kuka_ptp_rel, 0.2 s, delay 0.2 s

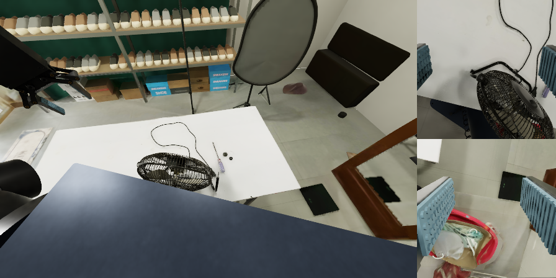R joints 43 2 -112 96 114 -13, 398 -479 422, 31 -7 -95, 56 -79 25, 52. L joints -50 -5 -108 74 -124 113, 346 489 434, 23 -10 -97, 70 -67 24, 79. Torso joints 324. Base. Head 13 54. Camera 108 13 728, 56 13 -81, 23 -97 0

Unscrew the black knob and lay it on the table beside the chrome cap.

R: PTP_REL {A1 -7.00, A2 5.98, A3 -0.50, A4 -4.20, A5 -5.99, A6 5.93}
R: GRIP(48.7)
L: PTP_REL {A1 6.17, A2 -3.84, A3 1.27, A4 -3.76, A5 2.63, A6 -1.60}
L: GRIP(68.4)
